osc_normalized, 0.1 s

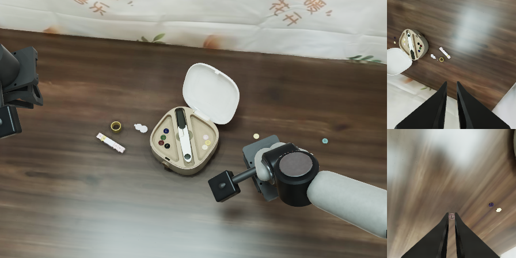R 423 -68 55, 9 -4 -100, 87 49 6, 9. L 449 334 232, 1 -29 -96, -28 92 -28, 14. Camera 21 21 1118, 42 5 -91, 12 -99 0

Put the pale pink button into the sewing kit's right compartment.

[0.092, 0.155, 0.008, -0.031, -0.052, -0.004, 0.88, 0.000, 0.000, 0.000, 0.000, 0.000, 0.000, 0.67]
